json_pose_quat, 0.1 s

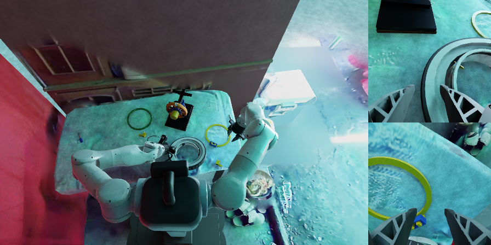R 424 -357 77, -14 30 -94, -90 -43 0, 42. L 392 19 60, 46 -41 -79, -47 -86 17, 37. Camera -169 -33 1320, 50 -3 -86, -5 -100 0
{"right": {"position": [0.424, -0.357, 0.077], "rotation": [0.091, -0.832, 0.527, 0.144], "gripper": 0.042}, "left": {"position": [0.392, 0.019, 0.060], "rotation": [0.155, 0.922, -0.209, 0.286], "gripper": 0.037}}

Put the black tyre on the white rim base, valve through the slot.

{"right": {"gripper": 0.041}, "left": {"position": [0.393, 0.017, 0.056], "rotation": [0.155, 0.922, -0.210, 0.286], "gripper": 0.036}}
